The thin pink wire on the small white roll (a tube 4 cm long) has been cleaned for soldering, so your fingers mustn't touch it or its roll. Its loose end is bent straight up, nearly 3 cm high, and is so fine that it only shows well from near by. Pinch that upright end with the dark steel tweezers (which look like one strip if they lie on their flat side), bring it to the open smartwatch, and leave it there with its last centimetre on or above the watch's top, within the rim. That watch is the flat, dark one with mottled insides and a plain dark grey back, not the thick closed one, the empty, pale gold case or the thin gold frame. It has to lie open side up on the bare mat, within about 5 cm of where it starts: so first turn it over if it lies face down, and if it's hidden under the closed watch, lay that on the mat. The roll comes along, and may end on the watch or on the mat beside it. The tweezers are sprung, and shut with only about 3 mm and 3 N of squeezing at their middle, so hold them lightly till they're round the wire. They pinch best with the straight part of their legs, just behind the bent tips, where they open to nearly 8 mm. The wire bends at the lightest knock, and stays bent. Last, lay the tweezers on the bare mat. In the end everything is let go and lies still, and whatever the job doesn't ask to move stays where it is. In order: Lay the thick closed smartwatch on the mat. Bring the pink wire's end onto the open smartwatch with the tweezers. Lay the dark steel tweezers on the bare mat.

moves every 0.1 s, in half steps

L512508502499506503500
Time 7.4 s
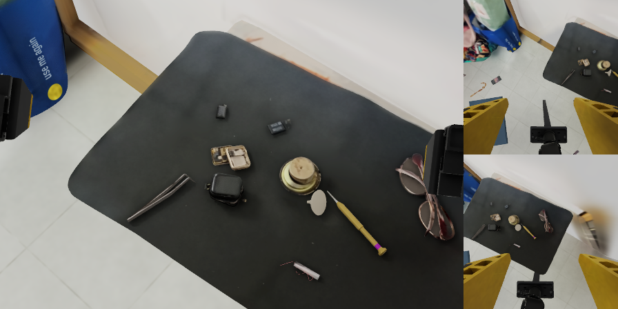C561 R568630318508588546599499486094 L432630337506588547599500487094

L520516502497514503500
L548540506491530510495
L570556512489546515495
L593576516484562519492
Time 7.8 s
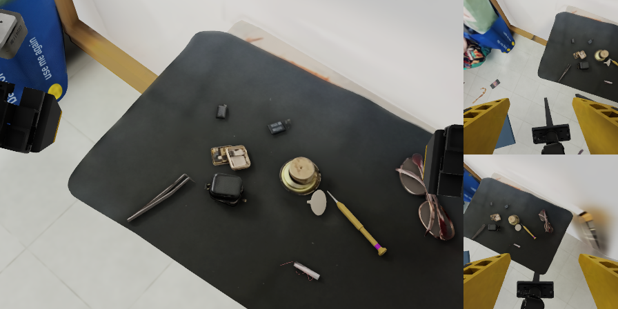C561 R568630318508588546599499486094 L441637338510591541595503470089

L602590517482572525494
L608596516483578527492
L610596515485582526495
L610594515485584526492
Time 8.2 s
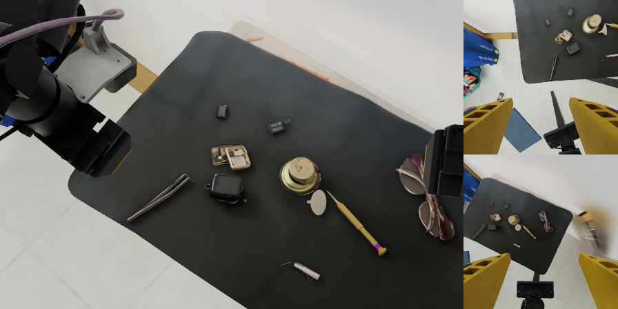C561 R568630318508588546599499486094 L458651341513595527578507438080

L610594515485586526494
L612594515486588525492
L614588520490590523495
L616578526493590520493
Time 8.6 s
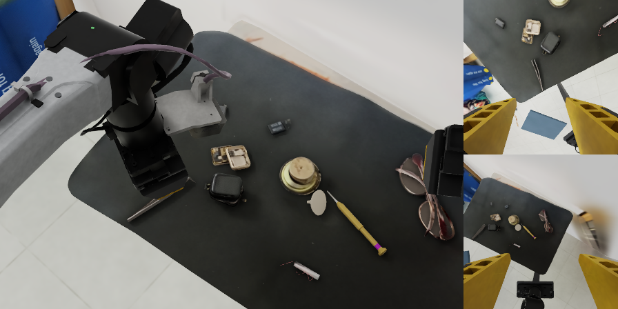C561 R568630318508588546599499486094 L479671342507600507537504407069

L618574529493590516494
L606572528496582512494
L592572523496572510500
L564560519499554507500
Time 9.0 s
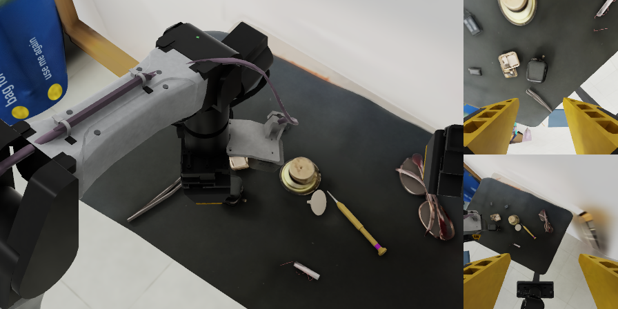C561 R568630318508588546599499486094 L495686344500600498498498400063

L544550519502538504500
L526530515504524500500
L519516514506514498500
L515506509505510496500
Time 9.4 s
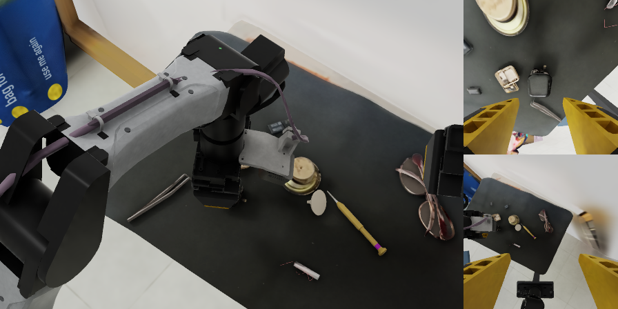C561 R568630318508588546599499486094 L498691346499600499488499401063

L510504504502508499500
L506504500500506500500
L506504500
L506504500
L506506500
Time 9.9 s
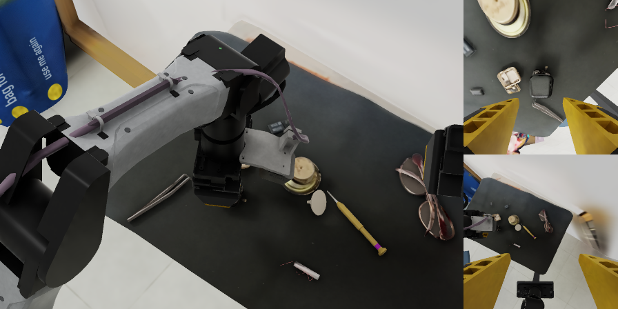C561 R568630318508588546599499486094 L498691346500600499487499401063

L506504500
L506504500
L505502502
L503500503
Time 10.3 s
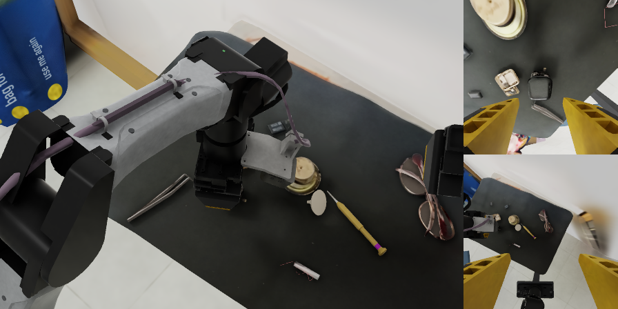C561 R568630318508588546599499486094 L499692346499600499485499401063

L503498503
L503496503
L503496503
L503496503
L503496503
L502498504
hold
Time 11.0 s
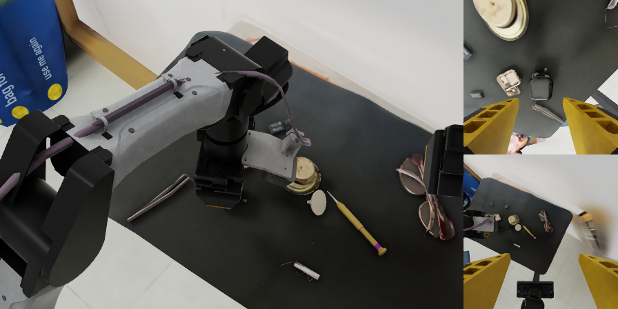C561 R568630318508588546599499486094 L499692346499600499485499401063

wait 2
L500504500
L500508500
L499520498500502500500
L498530494
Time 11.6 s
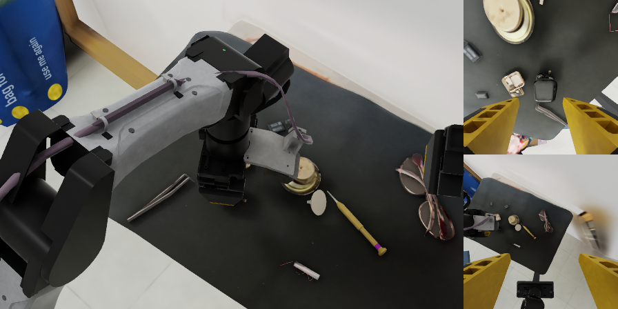C561 R568630318508588546599499486094 L501692348502600502485502401063

L493540488495504504500
L485546480492504507500
L485544480492504506500
L485534480492502506500
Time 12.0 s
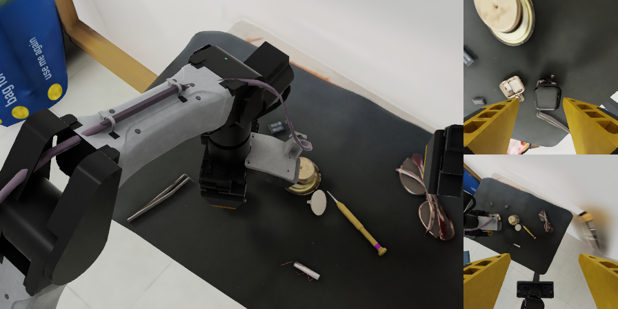C561 R568630318508588546599499486094 L501696348502600502483503401063

L486532482493502505500
L487534484493502505500
L486534482492500506500
L485532480492500506500
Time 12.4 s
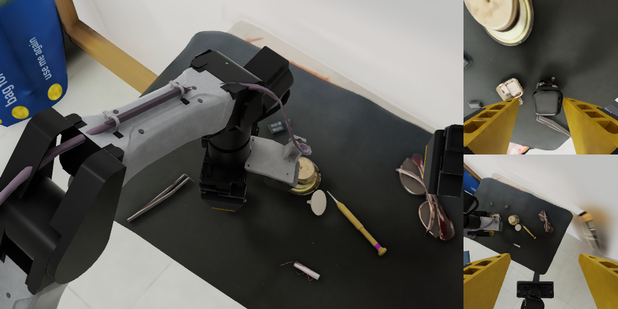C561 R568630318508588546599499486094 L501698348502600502483503401063

L486530482493500505500
L486526482493500505500
L486522482493500505500
L486520482493500505500
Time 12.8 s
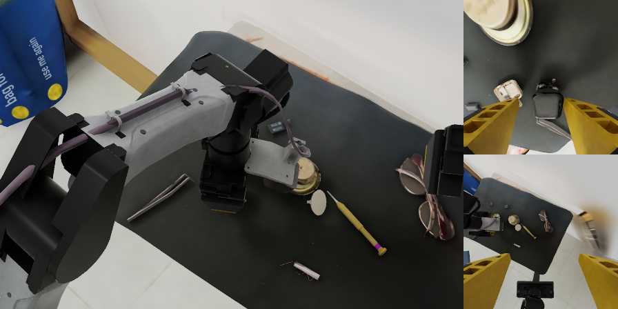C561 R568630318508588546599499486094 L501699348502600502483503401063

L486518482493500505500
L486518482493500505495
L486518482493500505495
L490514487495500504492
L494506492496500502492
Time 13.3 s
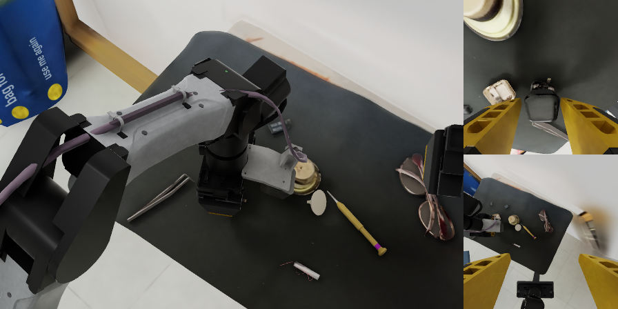C561 R568630318508588546599499486094 L500701346500600500483500401054

L498504494498500501492
L498502496498500501492
L499500498498500501492
L502500499500500500492
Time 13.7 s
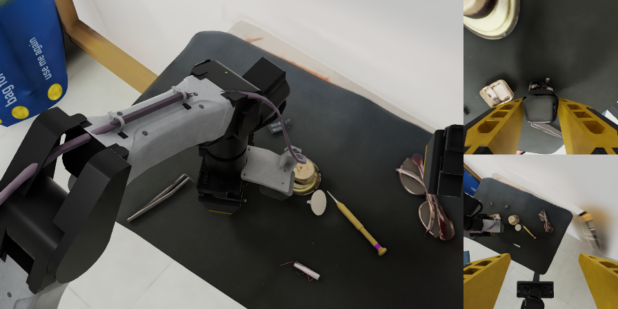C561 R568630318508588546599499486094 L499702346500600500483500401043

L502500499500500500492
L500500500500500500492
L500498500500500500495
L500500500500500500495
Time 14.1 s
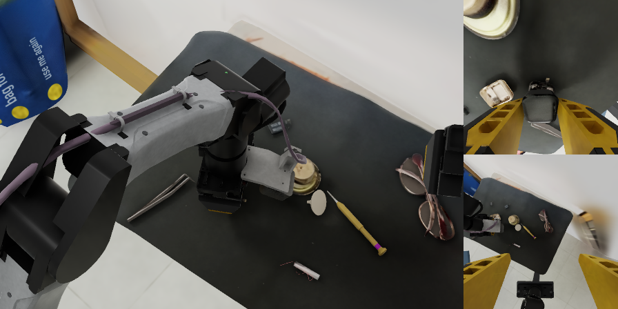C561 R568630318508588546599499486094 L499702346500600500483500401042

L502500499500500500506
hold
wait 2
L500490500
L500482500
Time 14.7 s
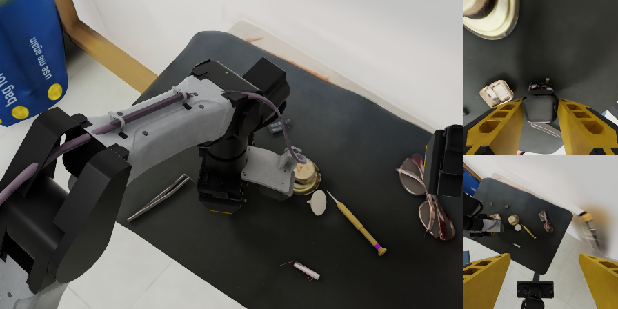C561 R568630318508588546599499486094 L499702346499600499483499401042

L497464508502494499500
L493448516501490497500
L481440544507470495500
L471438566508452494500
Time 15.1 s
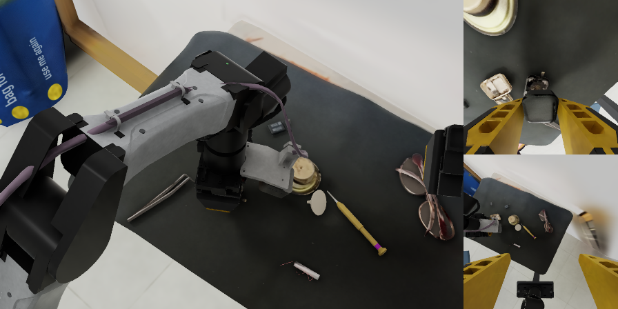C561 R568630318508588546599499486094 L498698345497600497485496401042

L443452588508426494500
L424470605508408494500
L420494600505408496500
L425504591504412498500
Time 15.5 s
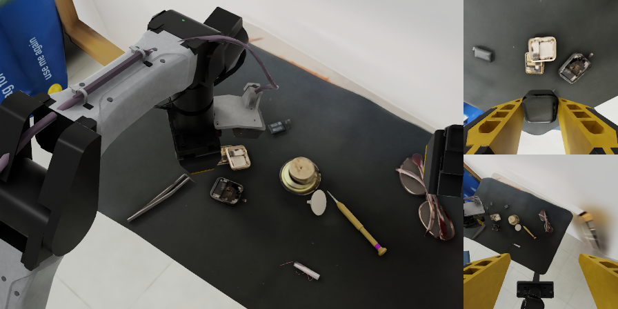C561 R568630318508588546599499486094 L487695360499600498528499404042

L442516574504432498500
L454524562504450498500
L466530549506468498500
L476530542507480497500
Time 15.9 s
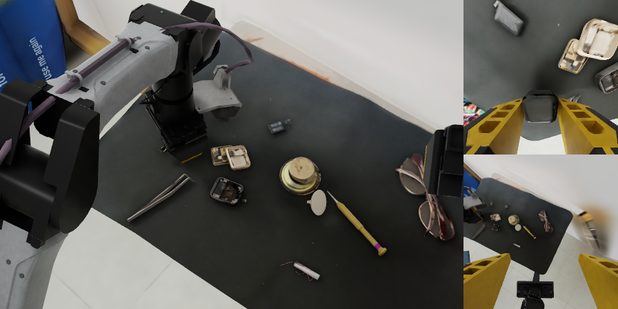C561 R568630318508588546599499486094 L480701367499600497549498413042

L484520530506488498500
L483518516502492499500
L484514513502492499500
L483510511502492499500
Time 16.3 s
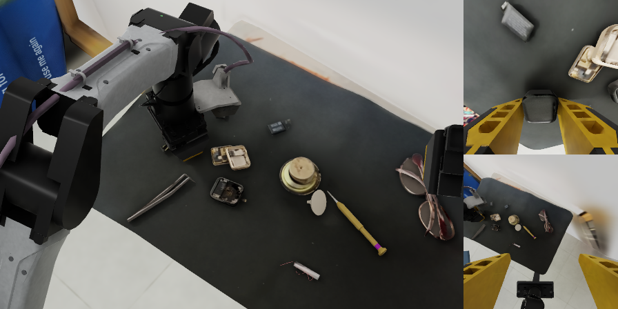C561 R568630318508588546599499486094 L481704369499600499550499413042

L482506509502492499500
L481504508500492500500
L481502508500492500500
L481502508500492500500
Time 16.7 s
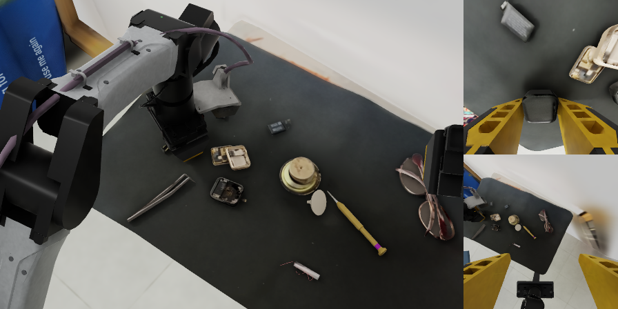C561 R568630318508588546599499486094 L481704369500600499550500413042

L481502508500492500500
L483502507500494500500
L485502506
L485502506
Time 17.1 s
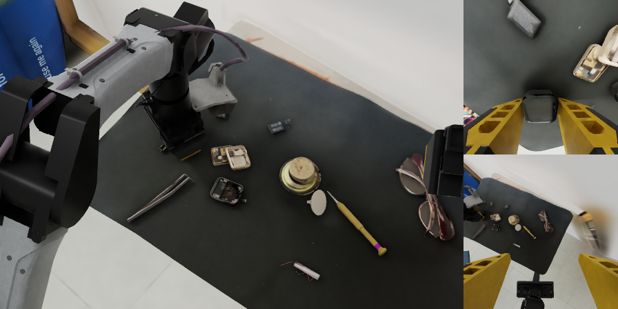C561 R568630318508588546599499486094 L480704370501600499552499414042

L491502504
L494502502
hold
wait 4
L500502500500500500514
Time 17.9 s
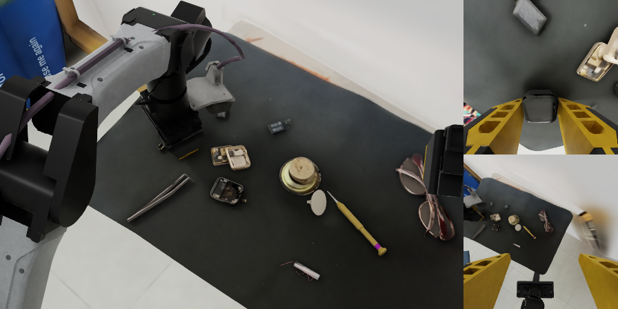C561 R568630318508588546599499486094 L479705370500600499552499415045

L499502498500500500512
L502500499500500500506
L504496500
L504496500
L504496500
L504496500
L504496500
L504496500
L504494500
L504484500
L504472500
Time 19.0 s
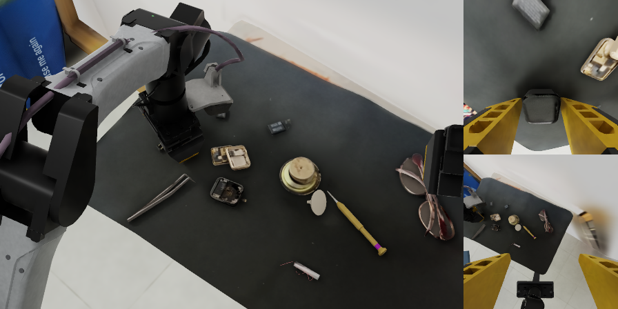C561 R568630318508588546599499486094 L478705370499600499553499415054

L506448498
L506424498
L507410484509496496494
L504402468513492495494
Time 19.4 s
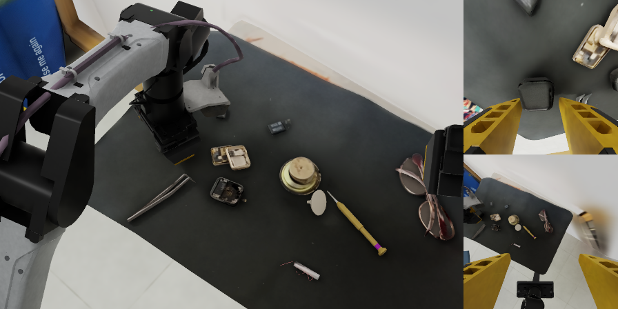C561 R568630318508588546599499486094 L476703367497600494553497415051

L498410425512486493487
L494424395512482493489
L497456393510482494488
L504478403508484494493
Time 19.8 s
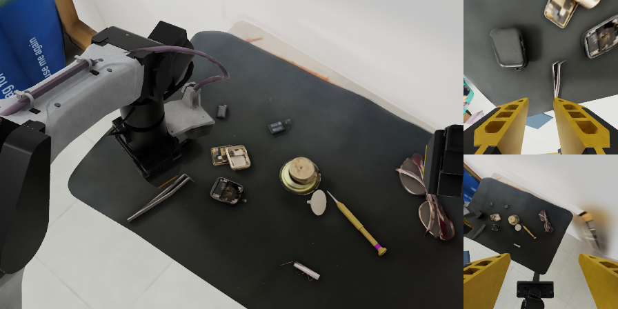C561 R568630318508588546599499486094 L471695350497600496561499421033

L507498439508488494495
L511506463507492495500
L515500485507496495500
L517492493507500495500
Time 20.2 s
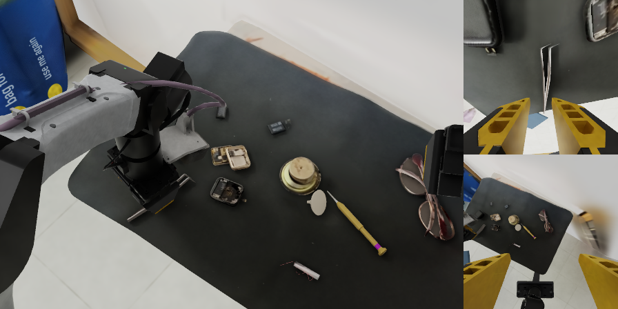C561 R568630318508588546599499486094 L470700343497600496566499425030

L519482499508502494500
L519478499508504494500
L519476499507504495500
L518474501508504494500
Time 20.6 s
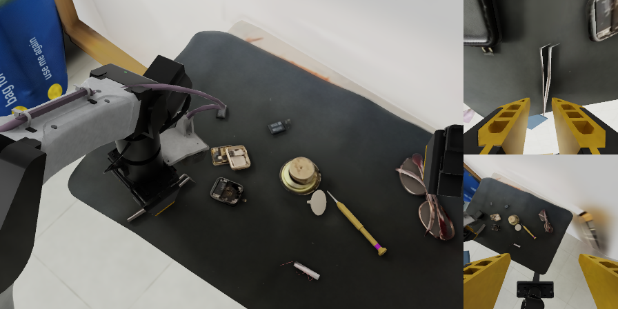C561 R568630318508588546599499486094 L470701343497600496566499425030

L518474501508504494500
L518474501508504494500
L516476502507502495500
L512482502505502496500
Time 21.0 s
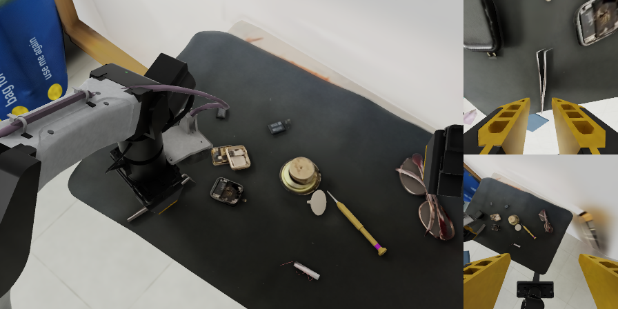C561 R568630318508588546599499486094 L472699343499600499565500424030

L505492502
L505496502
L503496501
L503496501
L503496501
L503498501
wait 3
L503504501
L502510499
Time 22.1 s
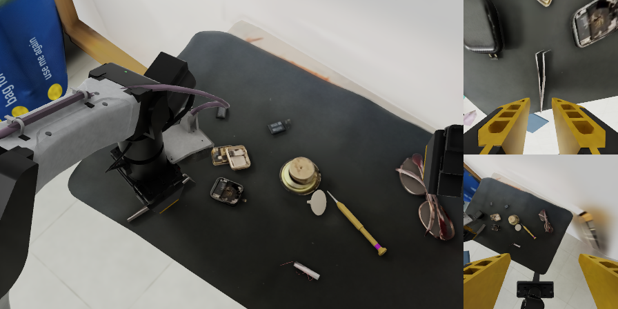C561 R568630318508588546599499486094 L472698343500600500565500424030

L502514499500502500500
L498520494
L496526491496504502500
L495530487494504502500
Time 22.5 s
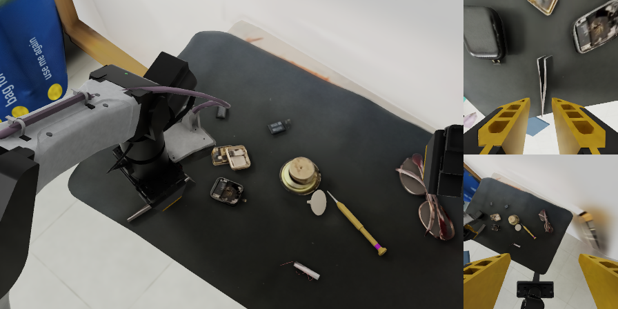C561 R568630318508588546599499486094 L473699344501600502565501424030

L495532487494504502500
L495534487494504502500
L494534485493504505500
L492534486492504506500
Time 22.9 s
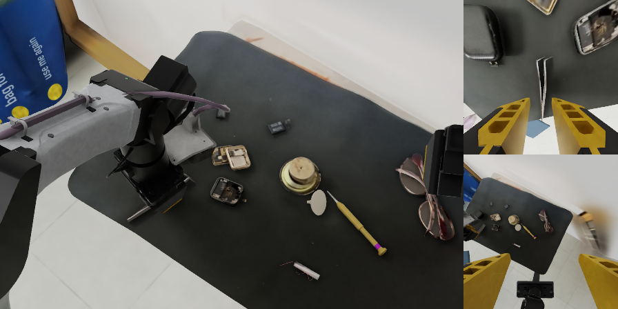C561 R568630318508588546599499486094 L473700344502600503564501424030

L492534486492504506500
L492536486492502506500
L489538485492502506500
L489540485492502506500
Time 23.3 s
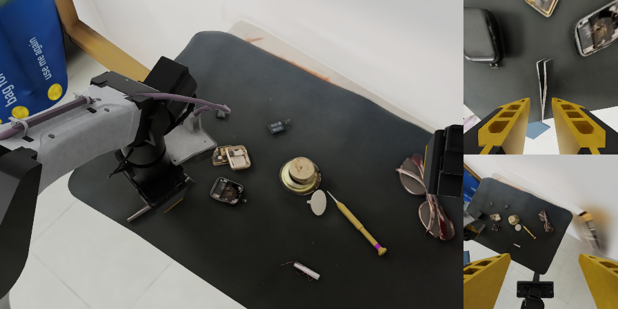C561 R568630318508588546599499486094 L474701345502600504564501423030

L489540485490502506500
L489540485490502506500
L489540485490502506500
L489542485490502506500
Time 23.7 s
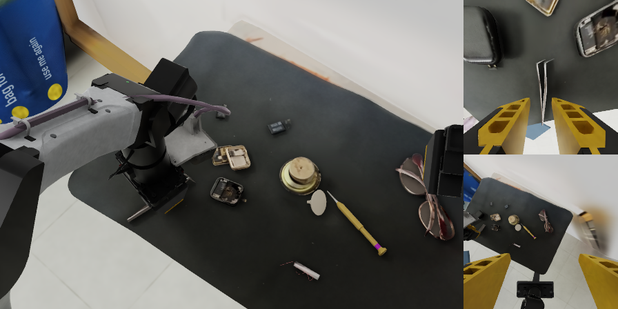C561 R568630318508588546599499486094 L474702345502600504564502423030

L489542483490502506500
L489544483490502506500
L489542483490502506500
L489542483490502506500
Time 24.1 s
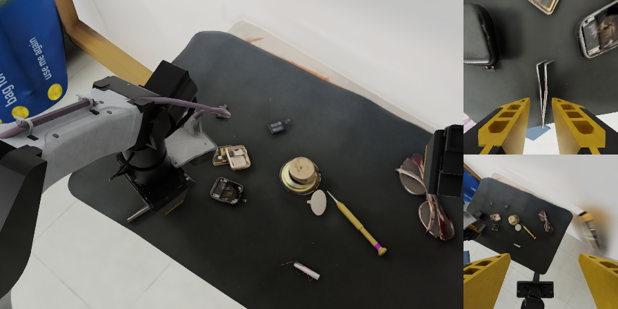C561 R568630318508588546599499486094 L474703345503600504564502423030

L488542481490502506500
L488542481490502506500
L488542481488502507500
L489542483490502506500
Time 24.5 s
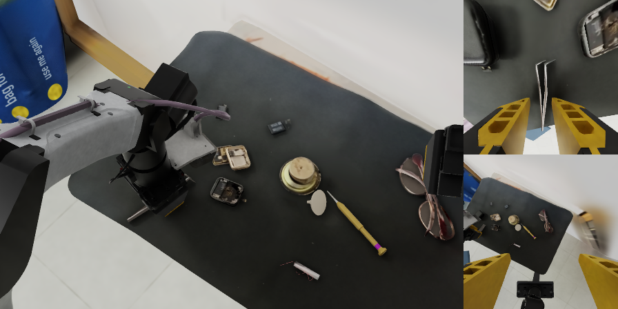C561 R568630318508588546599499486094 L474704345503600504564502423030

L489542483490502506500
L489542483490502506500
L489542483490502506500
L488542481490502506500
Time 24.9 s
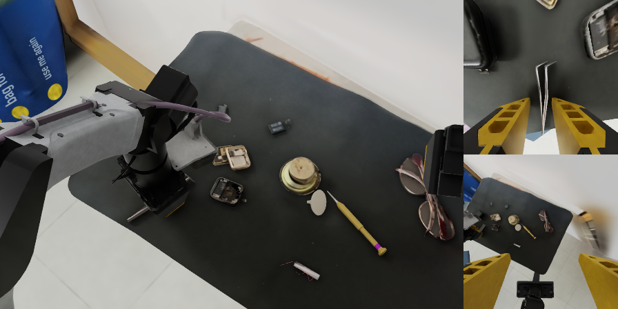C561 R568630318508588546599499486094 L474705345503600504564502423030

L488538481490502506500
L500500500500500500500
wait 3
L500502500500500500494
L500502500500500500494
hold
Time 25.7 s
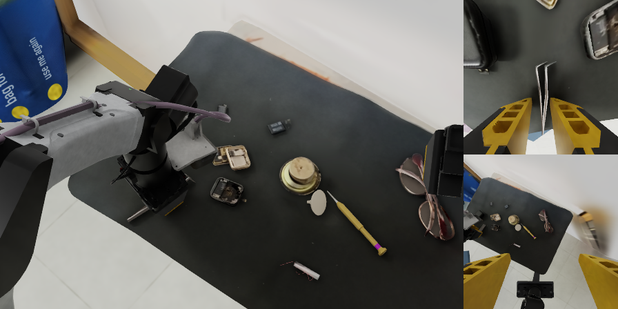C561 R568630318508588546599499486094 L474705345503600504564502423025

hold
hold
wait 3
L499502498500500500484
L499502498500500500484
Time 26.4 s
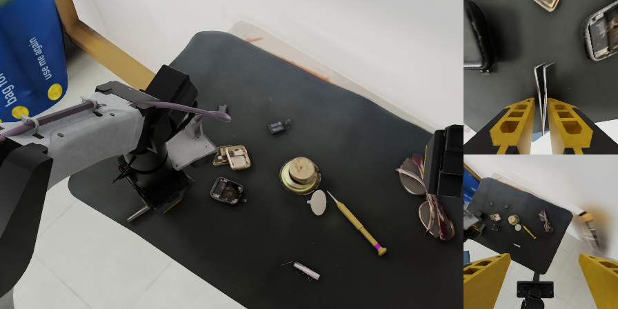C561 R568630318508588546599499486094 L474705345503600505564502423016

L499502498498500501493
L498502496
hold
hold
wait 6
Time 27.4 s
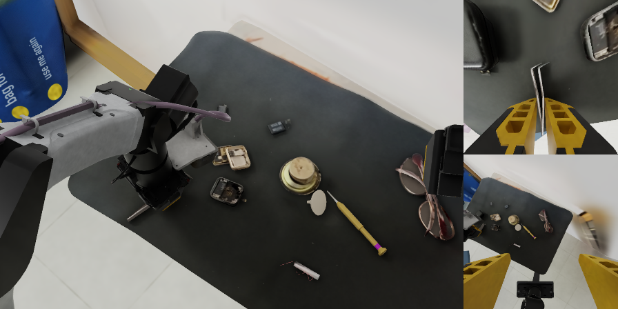C561 R568630318508588546599499486094 L474705346503600505564502423009

L500502500500500500515
L500500500500500500515
L500500500500500500508
hold
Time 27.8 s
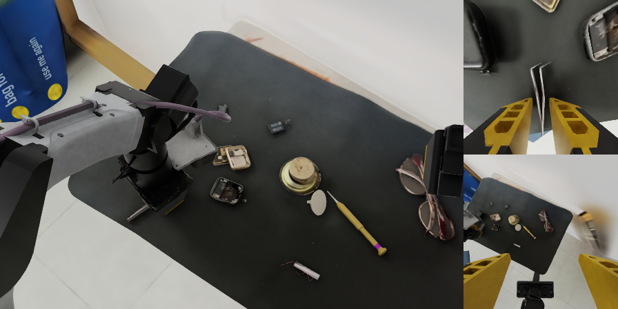C561 R568630318508588546599499486094 L474705346503600505564502423023

hold
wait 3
L500500500500500500485
L499502498500500500485
L500502500500500500493
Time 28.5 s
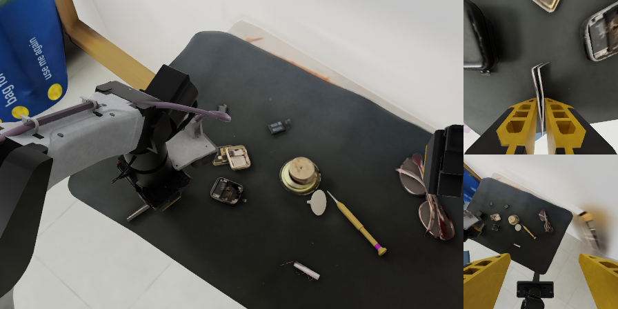C561 R568630318508588546599499486094 L474705346503600505564502423008

L499502498
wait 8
L497492499
L497482499
L502458499
L506434504
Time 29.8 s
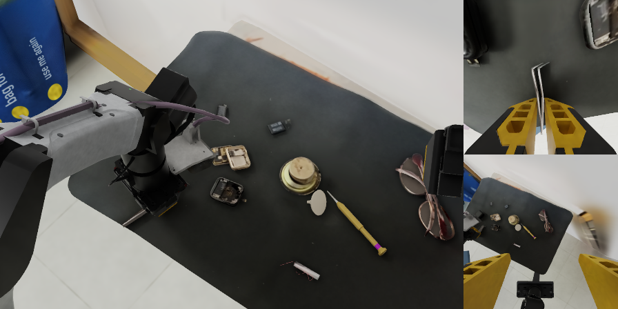C561 R568630318508588546599499486094 L472705342500600499564499423008

L528416504509504496500
L550406506514508492500
L578424479512514493500
L594444459508516494500
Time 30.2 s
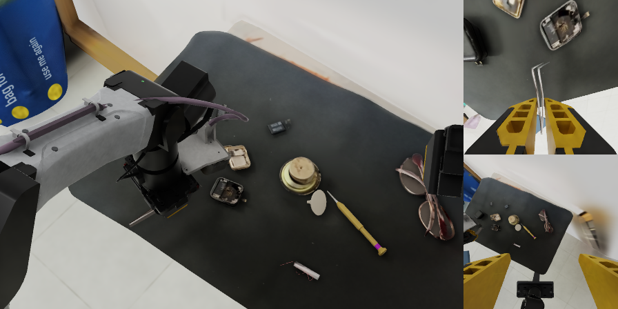C561 R568630318508588546599499486094 L480695337500600499558499418008

L607460439505518496500
L611466433505516496500
L606472437507514495500
L601478441505510496500
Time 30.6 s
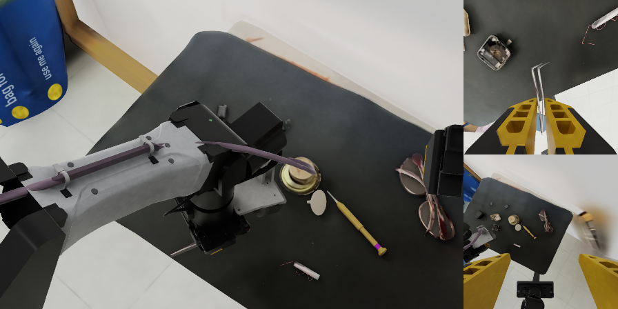C561 R568630318508588546599499486094 L497693322499600499545499411008

L577488456503504497500
L561498469503500497500
L535504486
L525504498504494498500
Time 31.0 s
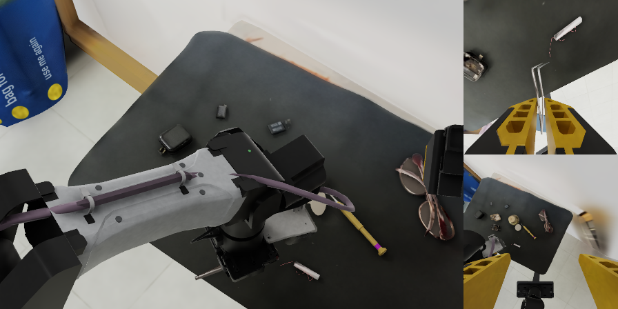C561 R568630318508588546599499486094 L504693315499600498542499409008

L518500508504494498500
L515500511
L514498514
L514498514
